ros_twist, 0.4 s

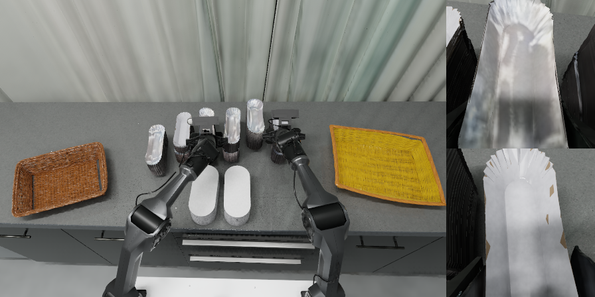R 543 -219 109, 66 -8 -74, -6 -100 6, 64. L 532 56 120, 78 6 -63, 6 -100 -3, 58. Camera -106 -21 986, 56 2 -83, 0 -100 -2

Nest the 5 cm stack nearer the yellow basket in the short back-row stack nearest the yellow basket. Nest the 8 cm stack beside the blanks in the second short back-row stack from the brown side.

right_twist: {linear: {x: 0.003, y: 0.001, z: 0.002}, angular: {x: 0.00, y: -0.02, z: 0.01}}
right_gripper: {position: 0.045}
left_twist: {linear: {x: -0.002, y: -0.001, z: -0.001}, angular: {x: -0.01, y: 0.00, z: -0.17}}
left_gripper: {position: 0.045}
